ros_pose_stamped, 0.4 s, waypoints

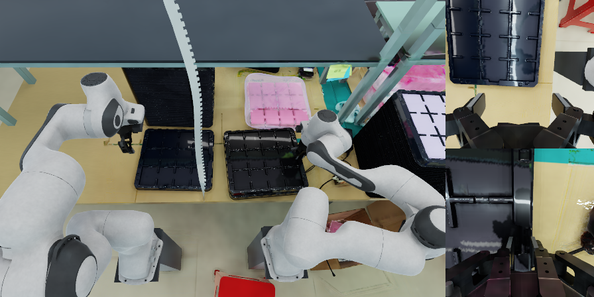R 388 -430 79, 0 2 -100, 7 -100 -2, 20. L 332 299 320, -1 -2 -100, -100 -1 1, 85. Camera -156 -26 1135, 49 -2 -87, -2 -100 1
right_pose: {position: {x: 0.3875, y: -0.4299, z: 0.0793}, orientation: {x: -0.999, y: -0.034, z: -0.002, w: 0.010}}
right_gripper: {position: 0.0198}
left_pose: {position: {x: 0.3316, y: 0.2985, z: 0.3204}, orientation: {x: 0.712, y: -0.702, z: 0.004, w: 0.012}}
left_gripper: {position: 0.0849}

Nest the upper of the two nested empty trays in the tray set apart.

right_pose: {position: {x: 0.3946, y: -0.2759, z: 0.0834}, orientation: {x: -1.000, y: 0.023, z: -0.004, w: 0.000}}
right_gripper: {position: 0.0004}
left_pose: {position: {x: 0.3315, y: 0.2985, z: 0.3203}, orientation: {x: 0.712, y: -0.702, z: 0.004, w: 0.012}}
